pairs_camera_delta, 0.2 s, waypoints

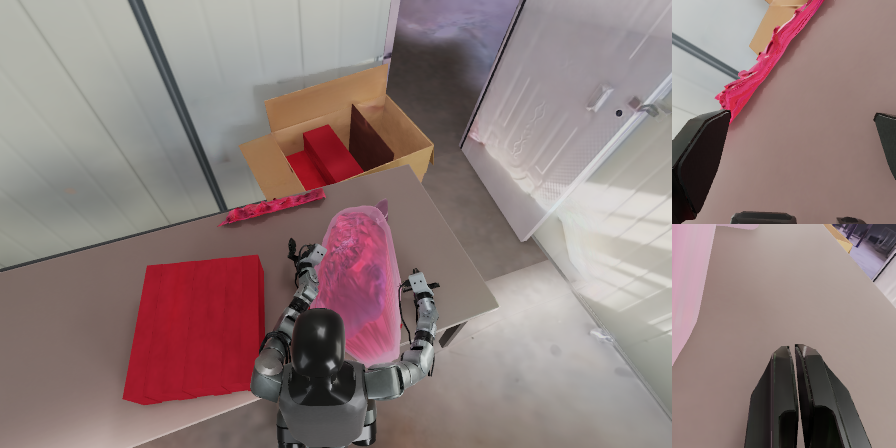R 285 169 1263, -8 -68 73, 93 -31 -19, 2. L -128 78 1279, -22 -64 73, 65 46 60, 82. Camera 1171, 2 -55 -84

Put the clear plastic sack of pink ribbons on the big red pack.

R: position x=-2 y=-6 z=-3 rotation rx=+0.8 ry=+0.0 rz=-0.4 grip=-1 | L: position x=+5 y=-6 z=-6 rotation rx=+0.8 ry=+0.1 rz=+0.6 grip=+1
